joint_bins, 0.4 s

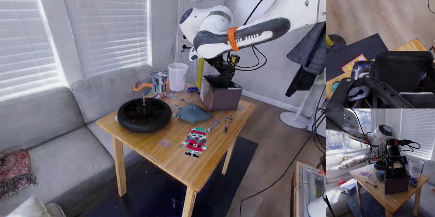R joints 8 14 -15 -93 -36 83 -61, 517 -218 154, -39 -58 -71, -84 54 2, 77. Camera 335 589 429, 48 -70 -53, -83 -56 1

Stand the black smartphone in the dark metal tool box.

128 129 128 127 128 129 128 107
